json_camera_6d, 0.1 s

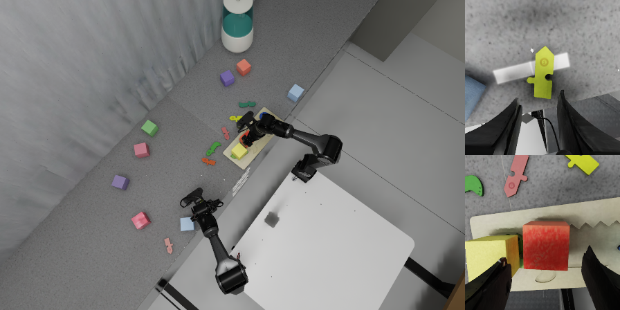R 84 -87 1345, -25 12 96, 71 -65 27, 68. L -117 242 1294, -6 16 99, 82 -55 14, 35. Camera 1365, 0 -27 -96
{"right": {"position": [0.084, -0.087, 1.345], "rotation": [-0.658, -0.749, -0.078, 0.710, -0.651, 0.266], "gripper": 0.068}, "left": {"position": [-0.117, 0.242, 1.294], "rotation": [-0.568, -0.818, 0.095, 0.821, -0.554, 0.137], "gripper": 0.035}}

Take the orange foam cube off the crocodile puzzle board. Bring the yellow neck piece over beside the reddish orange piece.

{"right": {"position": [0.082, -0.091, 1.348], "rotation": [-0.667, -0.741, -0.082, 0.707, -0.664, 0.244], "gripper": 0.067}, "left": {"position": [-0.113, 0.245, 1.304], "rotation": [-0.579, -0.806, 0.126, 0.815, -0.566, 0.122], "gripper": 0.036}}
